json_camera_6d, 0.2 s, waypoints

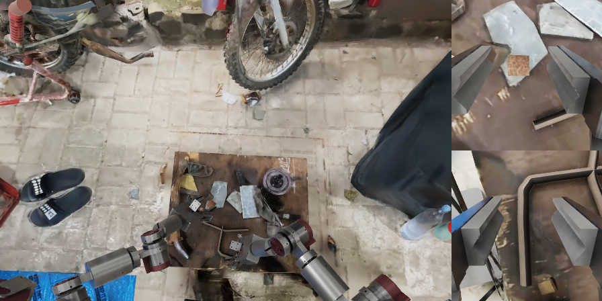R 18 361 1356, -37 29 88, 31 -86 41, 42. L -69 200 1431, 42 -14 89, 77 57 -28, 47. Camera 1450, 0 -44 -90
{"right": {"position": [0.018, 0.361, 1.356], "rotation": [-0.874, -0.428, -0.230, 0.311, -0.856, 0.412], "gripper": 0.042}, "left": {"position": [-0.069, 0.200, 1.431], "rotation": [0.470, -0.810, -0.350, 0.774, 0.569, -0.277], "gripper": 0.047}}

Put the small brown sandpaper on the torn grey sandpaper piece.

{"right": {"position": [0.108, 0.343, 1.297], "rotation": [-0.872, -0.442, -0.210, 0.329, -0.847, 0.417], "gripper": 0.071}, "left": {"position": [-0.149, 0.219, 1.355], "rotation": [0.480, -0.812, -0.333, 0.776, 0.570, -0.271], "gripper": 0.072}}
